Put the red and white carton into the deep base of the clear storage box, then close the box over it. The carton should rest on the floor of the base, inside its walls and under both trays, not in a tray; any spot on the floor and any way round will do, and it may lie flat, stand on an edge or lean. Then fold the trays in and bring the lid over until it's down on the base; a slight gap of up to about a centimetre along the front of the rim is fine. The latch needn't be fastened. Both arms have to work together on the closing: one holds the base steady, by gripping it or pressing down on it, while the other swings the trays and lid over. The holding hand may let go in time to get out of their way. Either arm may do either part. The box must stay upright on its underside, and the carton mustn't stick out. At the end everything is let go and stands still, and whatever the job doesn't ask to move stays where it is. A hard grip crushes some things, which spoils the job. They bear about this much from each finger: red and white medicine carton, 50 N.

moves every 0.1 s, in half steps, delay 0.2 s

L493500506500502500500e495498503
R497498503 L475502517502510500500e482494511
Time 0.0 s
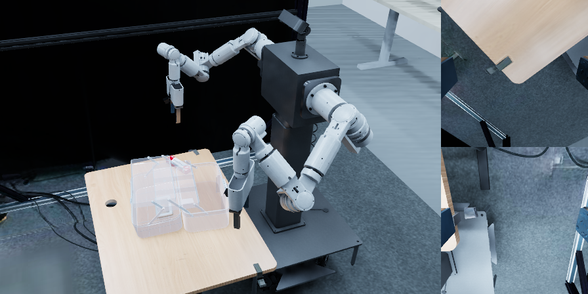C534 R442787734496600497465501594094e475750778 L517768536503600504533496594094e562732516

R497498503 L452500537502522501500e465490523
L432498557503532503500e450484538
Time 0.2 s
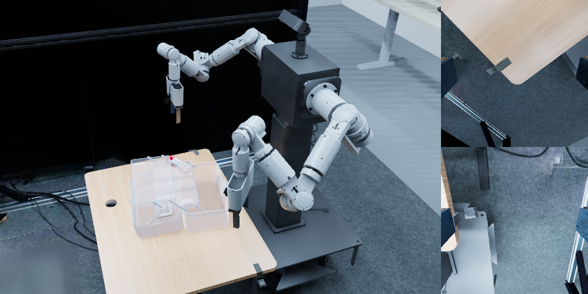C534 R442787734496600497465501594094e475750778 L516768537503600504535495594094e560731517

L417496571501540506500e438476549
L405494582500546508500e432468559
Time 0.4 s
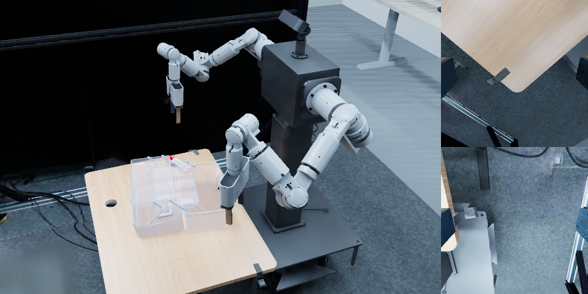C534 R442787734496600497465501594094e475750778 L510768542502600506544494589094e556730520

L402490591496550509500e429458570
L402486593492552508500e429450578
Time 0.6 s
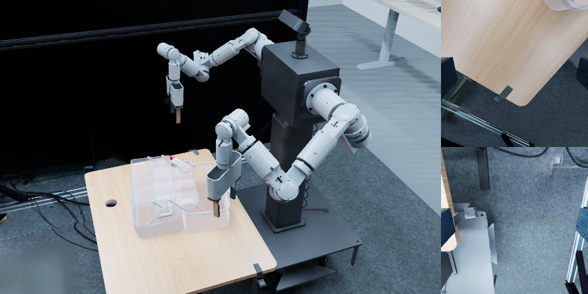C534 R442787734496600497465501594094e475750778 L500768551501600506559494581094e549727526

L403482591488552509500e434444583
L410476585485550512500e445444584
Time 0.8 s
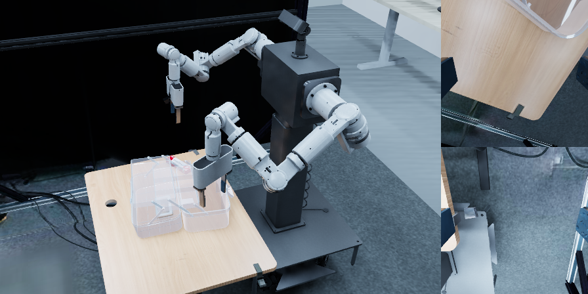C534 R442787734496600497465501594094e475750778 L490767561499600505574498568094e542723533

L421474578482548511500e455446582
L432474565480542511500e465448575
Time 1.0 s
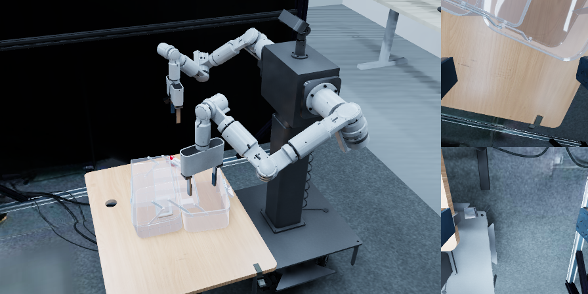C534 R442787734496600497465501594094e475750778 L480765571495600501586503551094e535717542

L443474550482534511500e477456562
L459480533485526508500e483466548
